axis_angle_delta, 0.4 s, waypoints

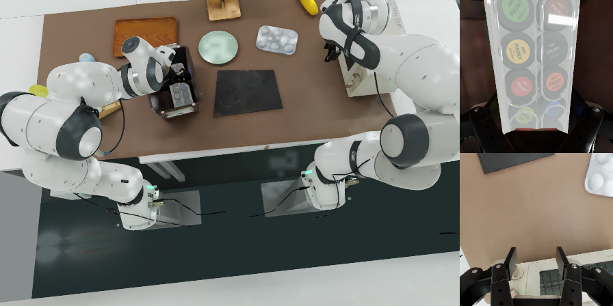R 410 -424 201, -1 0 -100, 98 -18 -1, 57. L 420 174 38, 6 -29 -95, 14 -94 30, 87. Camera -209 7 1086, 28 -2 -96, -10 -99 -1

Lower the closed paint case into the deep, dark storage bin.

right position: 0.0 0.0 0.0; gripper: 5.7
left position: 0.0 0.2 1.4; rotation: -1.00 0.00 0.05 6.3; gripper: 8.8
